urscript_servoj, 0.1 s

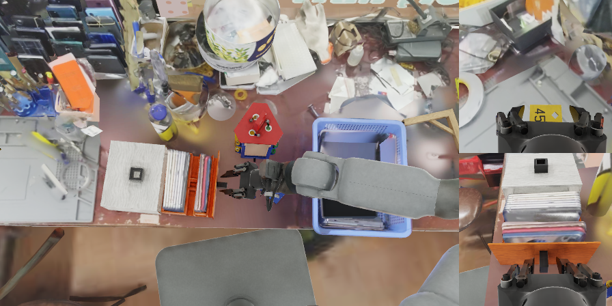R joints -4 36 -68 105 49 -21 -13, 388 -10 58, 17 64 -75, 97 -26 0, 39. L joints -23 -40 104 -46 -146 20 -22, 605 630 59, 39 33 -86, 64 -77 0, 76. Camera 177 11 1228, 24 -4 -97, -18 -98 0
servoj([-0.0735, 0.6216, -1.1916, 1.8327, 0.8639, -0.3581, -0.2220]) # right
rq_move(145) # right
servoj([-0.3971, -0.6899, 1.8065, -0.8073, -2.5520, 0.3436, -0.3848]) # left
rq_move(38) # left

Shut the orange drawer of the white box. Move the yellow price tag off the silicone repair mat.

servoj([-0.0826, 0.6298, -1.1956, 1.8223, 0.8588, -0.3498, -0.2151]) # right
rq_move(141) # right
servoj([-0.3950, -0.6929, 1.8057, -0.8061, -2.5526, 0.3442, -0.3842]) # left
